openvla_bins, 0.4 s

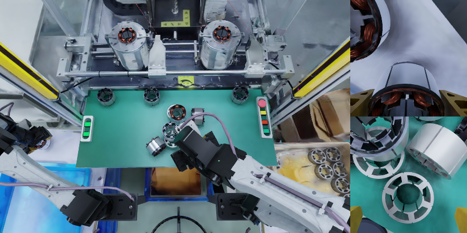R 54 104 684, -19 -3 98, 86 -48 15, 91. L -590 115 921, 1 34 94, 73 -65 22, 60. Camera 944, -1 -34 -94

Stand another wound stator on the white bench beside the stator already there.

126 129 142 128 128 128 249 127 128 132 127 130 127 54
